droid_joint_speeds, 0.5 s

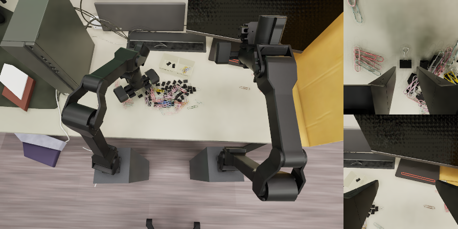R joints -1 70 73 -44 0 -1, 352 -236 268, 75 -1 -66, 0 -100 0, 86. L joints -19 106 72 -58 0 -52, 303 127 31, -3 1 -100, 55 -84 -2, 30. Camera -46 -4 772, 32 -1 -95, -1 -100 1

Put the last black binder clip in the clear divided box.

[0.00, 0.00, 0.00, 0.00, 0.00, 0.00, 0.00, 0.00, 0.04, -0.07, 0.10, 0.00, 0.00, 0.69]
